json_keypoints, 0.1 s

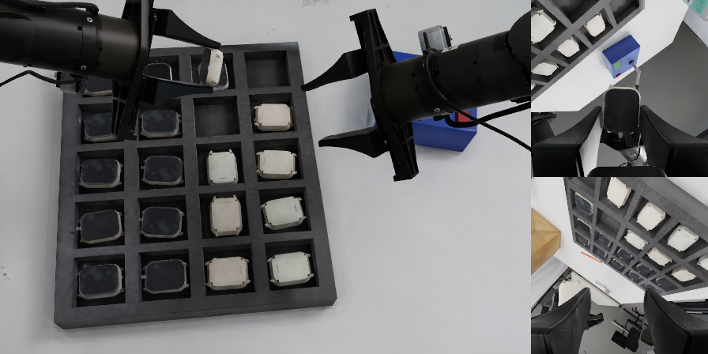R 310 -89 187, 13 75 -65, -80 -30 -51, 52. L 350 39 208, 18 -84 -51, 82 -16 56, 38. Camera -10 0 724, 41 -5 -91, -1 -100 5
{"right": {"points": [294.0, -179.4, 265.0, 338.8, -78.6, 205.6, 281.2, -100.3, 168.7]}, "left": {"points": [327.9, 139.8, 270.2, 373.2, 34.5, 224.5, 326.2, 43.9, 192.4]}}

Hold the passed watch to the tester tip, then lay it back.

{"right": {"points": [298.1, -197.0, 290.0, 364.9, -93.9, 264.8, 306.6, -92.3, 221.5]}, "left": {"points": [328.7, 91.1, 275.1, 367.8, -21.2, 246.7, 329.0, -18.4, 220.6]}}
